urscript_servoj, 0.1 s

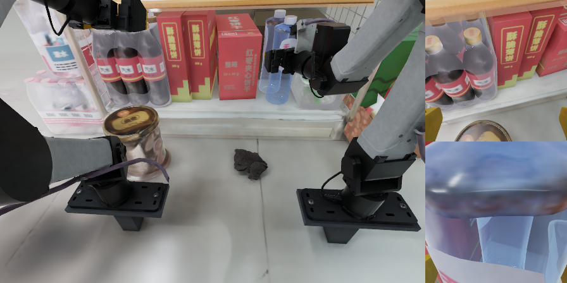R joints 10 89 27 55 -8 -1, 410 -153 162, 94 31 -12, 31 -95 0, 93. L joints 15 42 59 -51 24 15, 237 246 299, 84 -19 -50, -22 -98 0, 94. Camera -264 5 410, 74 8 -67, 8 -100 -4
servoj([0.1788, 1.5536, 0.4684, 0.9664, -0.1367, -0.0177]) # right
rq_move(2) # right
servoj([0.2681, 0.7321, 1.0360, -0.8907, 0.4230, 0.2568]) # left
rq_move(0) # left

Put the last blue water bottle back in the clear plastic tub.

servoj([0.1796, 1.4859, 0.4867, 0.8887, -0.1355, -0.0189]) # right
rq_move(1) # right
rq_move(1) # left
